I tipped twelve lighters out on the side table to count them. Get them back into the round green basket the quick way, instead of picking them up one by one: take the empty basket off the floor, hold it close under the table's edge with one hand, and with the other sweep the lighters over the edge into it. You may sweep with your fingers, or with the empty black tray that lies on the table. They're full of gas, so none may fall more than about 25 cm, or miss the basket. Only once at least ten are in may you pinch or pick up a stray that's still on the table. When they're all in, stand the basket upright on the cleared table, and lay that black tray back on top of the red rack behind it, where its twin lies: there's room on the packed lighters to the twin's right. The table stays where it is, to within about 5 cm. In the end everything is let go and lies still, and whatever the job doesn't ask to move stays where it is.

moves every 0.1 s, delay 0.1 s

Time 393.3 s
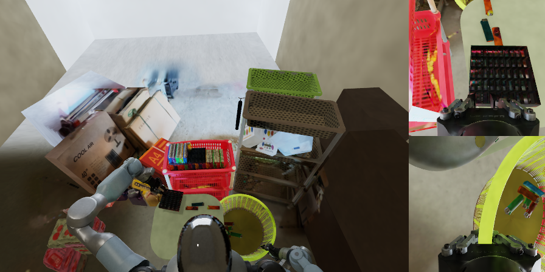C547 R574835329464584540442446561017e620715228 L430790398547588493483501401025e371695322

R501495500497497502490 L503510501501504501490
R502490501495495504490 L505520501501508501490
R506494502497496502490 L508527500500508502490
R504499501 L508529500500506502490
Re504493507 L516519499500505501490
Re505492507 L522510497499503501490
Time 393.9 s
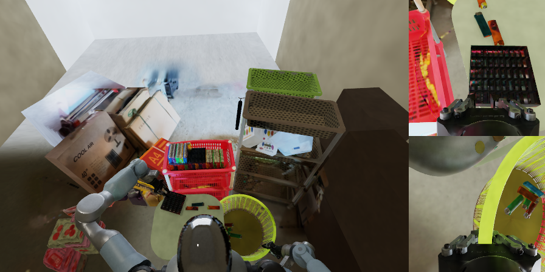C547 R574832329459584535441446561017e622713231 L434799398545589489472502404025e375697328

L527504497500503500490
L529503495500504500490
L529502495500504500490
L529501495500504500490
Re504493506 L529501495500504500490
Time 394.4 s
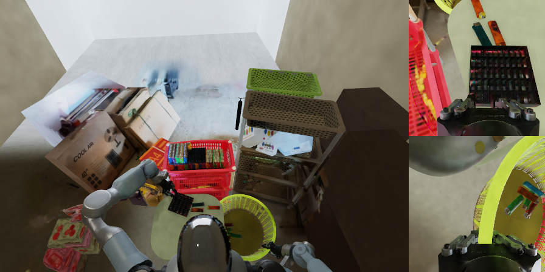C547 R574832329459584535441446561017e623712233 L447800396544589486467502406025e379698332

Re504493506 L529502495500504500490
L529502494500504500490
L529502494500504500490
L529501494500504500490
L529501494500504500490
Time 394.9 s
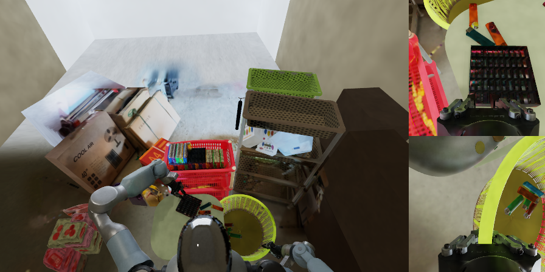C547 R574832329459584535441446561017e623711234 L461800394543589483460502408025e384698337

L529501493500504500490
L529501493499504500490
L529501493499504500490
Re502495504 L528502493500504500490
Re503495504 L528502493500503500490
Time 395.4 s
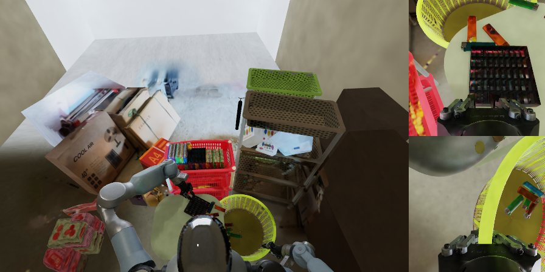C547 R574832329459584535441446561017e624710234 L475800391541589480454501411025e391698343

L529502491500503500490
L529501491500504500490
L528501491500504500490
L528501492500504499490
L528501492500504499490
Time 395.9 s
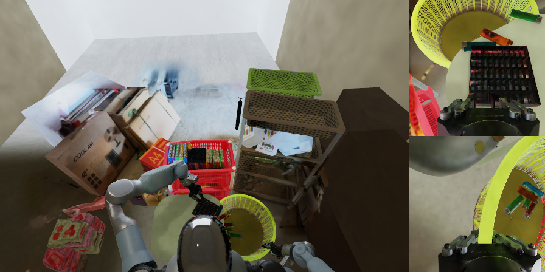C547 R574832329459584535441446561017e624709235 L489800387540589478449502414025e398698347

L528502491500503500490
L528501491500503500490
L528501490
L527501490500502500490
L526502488
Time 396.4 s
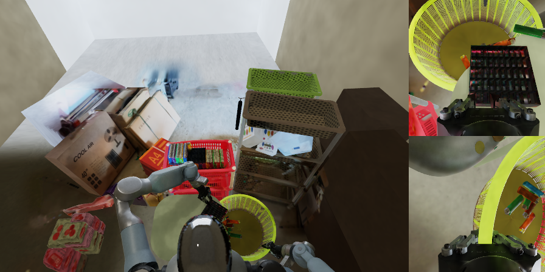C547 R574832329459584535441446561017e624709235 L502800382539589476445502417025e406699351

L526501488
L507492490499499500490
L490483493499498500490
L476486496500496500490
L474494493501496500490
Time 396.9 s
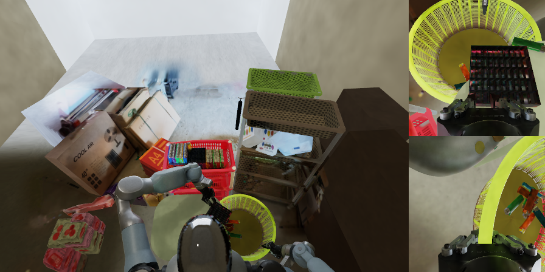C547 R574832329459584535441446561017e624709235 L506797378540589476446501416025e406697351

L472500491500496500490
L472502491500496500490
R501500493 L472502492500495501490
R501500486e496492491 L472502491500495501490
R501501482e496491490 L472501492500496500490
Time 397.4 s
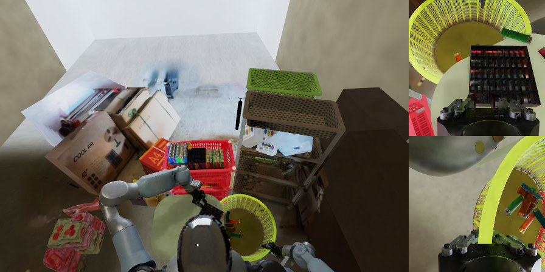C547 R574832327459584535442446560018e624709234 L492795375541589479453501412025e392695343

R501501483 L471501492500496500490
R502501486 L472501492500495500490
R502501487 L472501492500495500490
R502501489 L471502492500496501490
R501502491 L472502492500496501490
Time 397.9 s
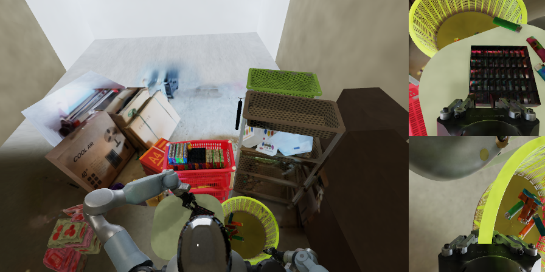C547 R575832321458584535442446560017e622706230 L478795372543589483461501408025e380694333

R501502492 L473501492500495500490
R501502492 L472501492500495500490
R502501491e500493499 L472501492500496500490
R502501492e500493500 L472501492500496500490
R502502492 L471502492500495500490
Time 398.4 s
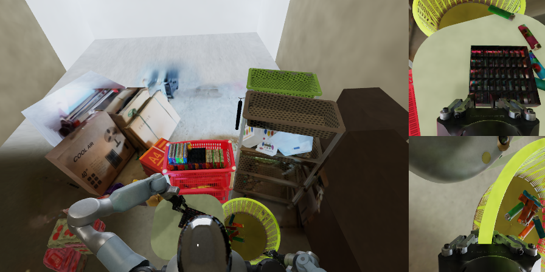C547 R575832318458584535442445561018e621704228 L464795369545589487468502405025e370694321

R501502493 L472501491500495501490
R501502494 L472501491500496501490
R501502496 L473501492500496500490
R502502497 L472501492500495500490
R502502497 L472501491500495500490
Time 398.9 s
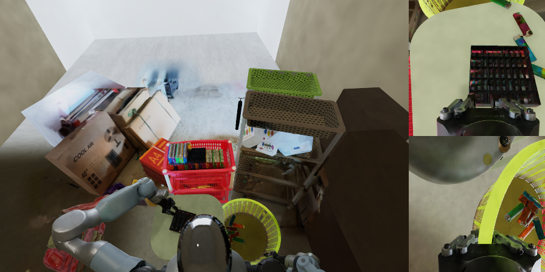C547 R575832317458584535442445560018e620703228 L449795366545589491476502403025e363695308

R502502497 L472501491500496500490
R502502497 L472501491499496500490
R502501498 L472501492499495500490
R502501499 L472501493500495500490
L471502493500495501490
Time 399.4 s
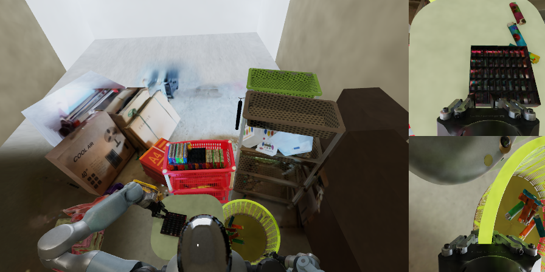C547 R575832316458584535442446560017e620703228 L435795362546588494484501401025e358697295

Re502496504 L472501494500495501490
Re502496504 L483501496500497500490
L485500497500497500490
L483500495
L482500496500497500490
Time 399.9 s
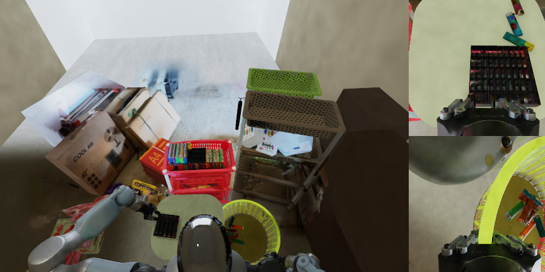C547 R575832316458584535441446560017e621702228 L425795360546589497490501401025e355698286

L488500498
L490500497
L490500497500498501490
L490500498
L493500498
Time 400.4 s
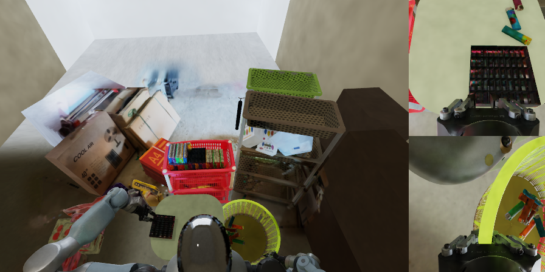C547 R575832316458584535441446561017e621702229 L419795359546589498493502400025e354700280

L494500498
L494500499500499500490
L494500499
L494499499500498500490
L495499500
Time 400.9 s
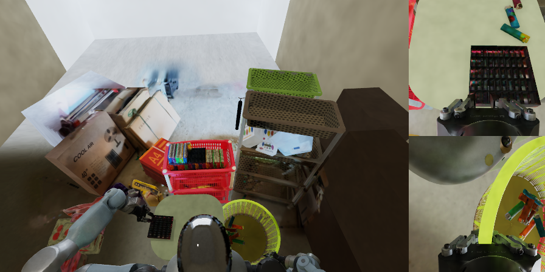C547 R575832316458584535441446561017e621702229 L417794358546589499495501400025e354700278

L497500500
L498501500
L498501500
L498501500
L498501500
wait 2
